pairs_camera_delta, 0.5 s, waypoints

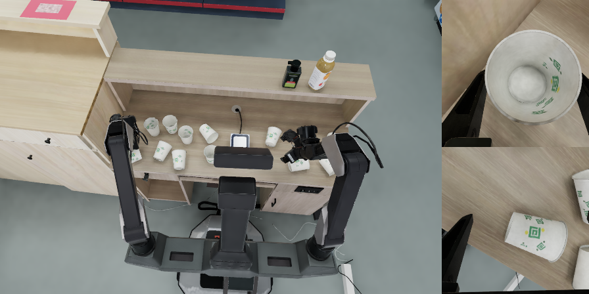R 319 20 1151, -13 1 99, 81 -58 11, 106. L -476 -80 1263, -47 -24 85, 80 -53 28, 73. Camera 1158, 1 -46 -89

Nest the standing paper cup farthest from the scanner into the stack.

L: position x=+0 y=-1 z=-1 rotation rx=+0.2 ry=+0.0 rz=+0.0 grip=-15
